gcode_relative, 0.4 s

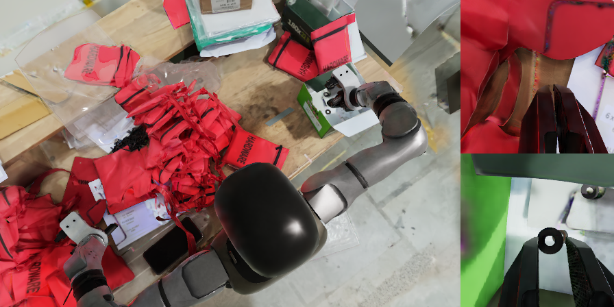R 208 -394 85, 43 6 -90, 2 -100 -6, 17. L 245 371 41, 43 13 -89, 28 -96 -1, 1. Camera 24 53 876, 25 -13 -96, -52 -86 -2

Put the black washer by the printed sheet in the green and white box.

T1 G91 G1 X-3.7 Y-9.0 Z-34.8 A-0.3 B3.7 C-4.2 S0.0
T2 G91 G1 X0.0 Y0.0 Z0.0 A0.0 B0.0 C0.0 S1.2
